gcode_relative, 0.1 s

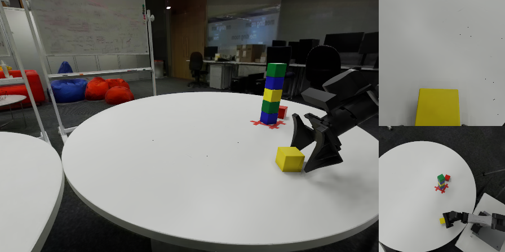R 268 163 26, 51 61 -61, 76 -65 -2, 74. Camera 151 660 303, 69 -61 -39, -66 -75 -1

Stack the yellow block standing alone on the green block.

G91 G1 X1.5 Y2.1 Z-1.9 A-0.1 B0.2 C-0.1 S73.6
